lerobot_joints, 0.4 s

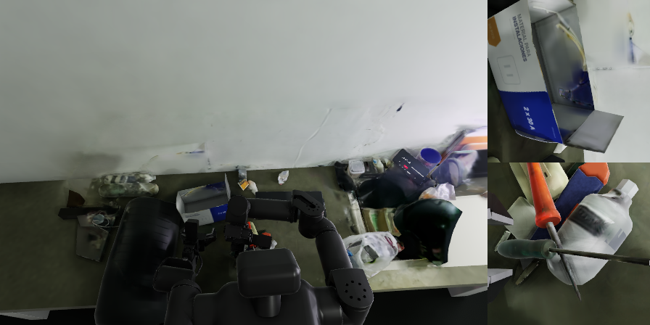R joints -75 0 88 -81 41 -85 68, 283 72 85, 1 0 -100, -97 24 -1, 47. L joints 20 12 11 -161 23 80 4, 363 231 153, 82 -11 -57, -14 -99 -1, 107. Camera -102 43 1290, 57 -1 -82, -5 -100 -2
{"right_j1.pos": -75.4, "right_j2.pos": -0.1, "right_j3.pos": 88.1, "right_j4.pos": -80.7, "right_j5.pos": 40.7, "right_j6.pos": -85.3, "right_j7.pos": 68.1, "right_grip.pos": 44, "left_j1.pos": 20.3, "left_j2.pos": 12.2, "left_j3.pos": 11.2, "left_j4.pos": -160.6, "left_j5.pos": 23.2, "left_j6.pos": 80.0, "left_j7.pos": 4.0, "left_grip.pos": 100}

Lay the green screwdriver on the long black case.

{"right_j1.pos": -76.5, "right_j2.pos": 0.0, "right_j3.pos": 92.1, "right_j4.pos": -82.3, "right_j5.pos": 51.8, "right_j6.pos": -81.4, "right_j7.pos": 54.8, "right_grip.pos": 43, "left_j1.pos": 20.3, "left_j2.pos": 12.2, "left_j3.pos": 11.2, "left_j4.pos": -160.6, "left_j5.pos": 23.2, "left_j6.pos": 80.0, "left_j7.pos": 4.0, "left_grip.pos": 100}
